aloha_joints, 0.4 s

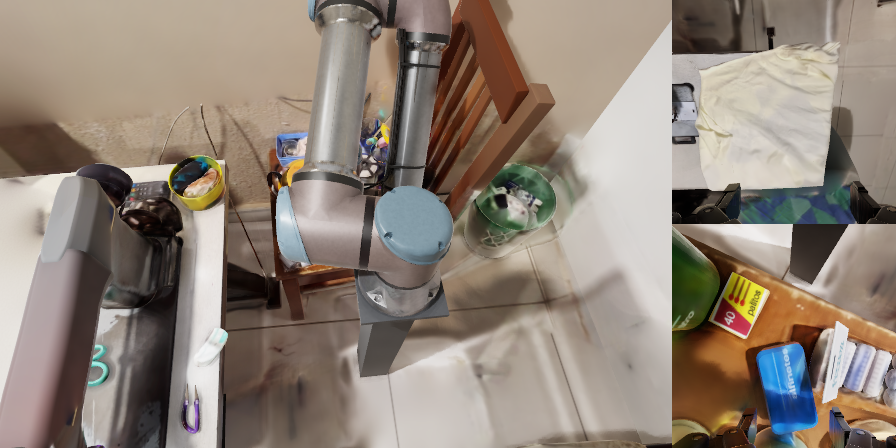R joints -13 -19 149 -223 -88 -41, 79 -566 -248, 3 -6 -100, 88 47 -1, 61. L joints 71 -126 113 -102 -81 -15, 376 337 413, 46 1 -89, 2 100 3, 87. Camera 142 14 765, -4 -49 -87, -99 10 -1
[1.238, -2.192, 1.965, -1.782, -1.406, -0.257, 0.99, -0.230, -0.329, 2.608, -3.894, -1.535, -0.710, 0.70]

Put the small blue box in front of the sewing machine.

[1.238, -2.192, 1.965, -1.782, -1.406, -0.257, 0.99, -0.232, -0.266, 2.559, -3.905, -1.532, -0.713, 0.70]
